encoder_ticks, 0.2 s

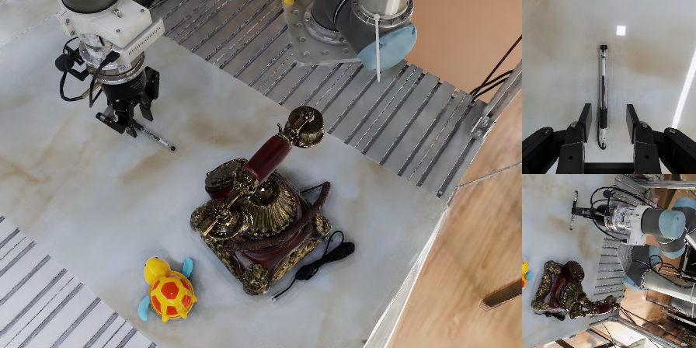R joints -28 -84 105 -110 -90 -120, 493 -135 42, -1 0 -100, 100 7 -1, 41. Camera 767 332 750, -40 -27 -87, -60 80 3
1732,1087,3248,791,1021,688,41

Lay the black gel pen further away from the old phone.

1724,1093,3291,740,1021,680,40
